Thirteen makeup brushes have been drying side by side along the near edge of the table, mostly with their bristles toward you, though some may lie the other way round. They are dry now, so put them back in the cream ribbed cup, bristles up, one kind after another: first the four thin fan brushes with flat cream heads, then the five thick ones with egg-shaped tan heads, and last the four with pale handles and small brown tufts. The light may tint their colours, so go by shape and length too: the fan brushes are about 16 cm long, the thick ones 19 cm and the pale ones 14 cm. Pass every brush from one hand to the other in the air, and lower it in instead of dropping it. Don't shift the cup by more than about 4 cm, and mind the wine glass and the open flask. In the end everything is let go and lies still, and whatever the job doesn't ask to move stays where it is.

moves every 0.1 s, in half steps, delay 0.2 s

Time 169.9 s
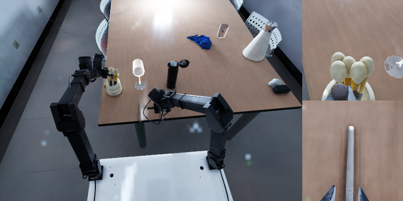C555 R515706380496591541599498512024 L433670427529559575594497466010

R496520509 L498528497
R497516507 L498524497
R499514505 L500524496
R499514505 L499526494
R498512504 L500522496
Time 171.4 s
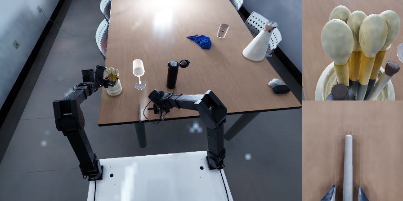C555 R515714384497591541599498512024 L430686425528558576594499466010

L504504495
L503502498
hold
hold
hold
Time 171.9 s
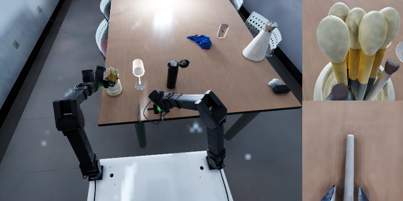C555 R515714384496591541599499513024 L431687424529558576594498466010

hold
hold
R500500500500500500476 L502500499500500500516
R500500500500500500476 L500500500498500501516
R502500499500500500488 L500500500498500501513
R502500499500500500492
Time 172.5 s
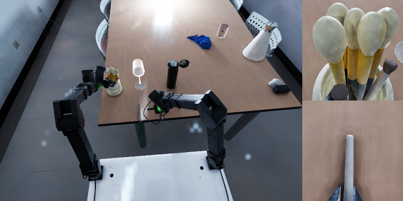C555 R515714384496591541599499513011 L431686424529558576594498465017

R502500499500500500492
R502500499500500500492
hold
R499484498498502504492 L494494487507504503500
R497468499495504510492 L493486476511508503500
R487446501489510521492 L494468459522518505500
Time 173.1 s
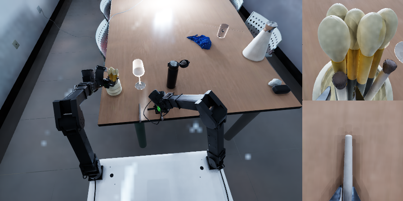C555 R515714384495591541599499513009 L431687424530559575594498465025

R475430506486516532492 L498452450530524507500
R469434503484518535492 L510454443533528508500
R467444499481518535492 L518460442533530508500
R464452499481518535492 L527466441533530508500
R462454500480518536492 L532470441534530510500
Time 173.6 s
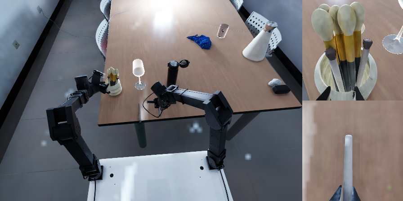C555 R511702385482593533598518504009 L431682413539548579588507452025

R459458502481518538492 L539474441534530510500
R457460503482518536492 L542476442533530508500
R454464502482518536492 L546480441533528508505
R452462506483520538492 L551482441533528508505
R453464508483520538492 L556486442533528508505
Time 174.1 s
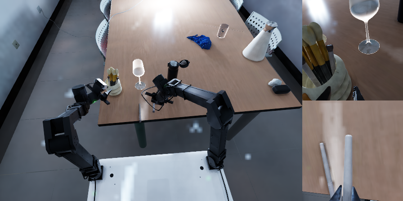C555 R502694385459589522588544484009 L439677397556530577573527437026

R453466508483518538492 L559488443533528508500
R465474507488512526492 L536490464522518505500
R465476507488512526492 L536490464522518505500
R460476508485514530492 L546492456525522506500
R451472509485516537492 L559492447530528507500
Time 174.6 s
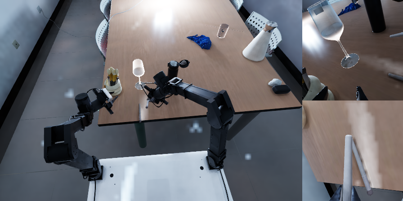C555 R494689386443580518573560467009 L450675386567519571560543432031

R450474507483518538492 L560490449533528508500
R450474507482518539492 L562492455533528508500
R450472510482518539492 L561494463533528508500
R456474508485514533492 L563496485530526507500
R464478506488510526492 L559498501526524508500
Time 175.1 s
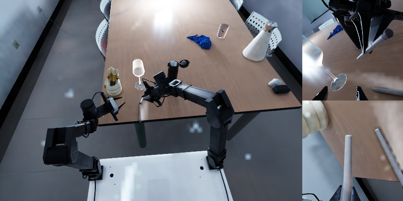C555 R485684388426565519549571449009 L464675375581508558541562433031

R475482501493506519492 L540496508519516505500
R484488500497502511492 L531496509514510503500
R491492501 L531496512511508503500
R491492501 L529498513508506502500
R493494500 L522500513507504500500
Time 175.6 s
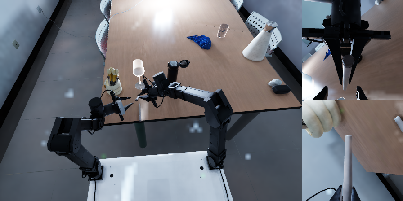C555 R481683388421558520538572442009 L474675376588504547530571437031

R493494500 L515500509505502501500
R493494500 L512498509
R496496500 L512498509503500501500
L512502509503500501500
R498496501 L514502508
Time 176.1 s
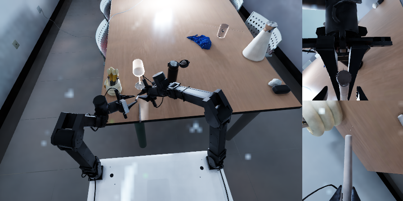C555 R481682388420557519537573442009 L479674378590503544527575439031

L511500507
L506498506
L500498504
hold
hold
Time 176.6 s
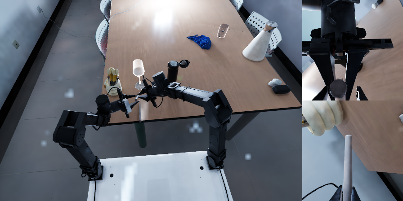C555 R480682388420556519537573443009 L481675379590503543527575440031

hold
hold
hold
hold
L500500500500502500469
L500500500500502500469
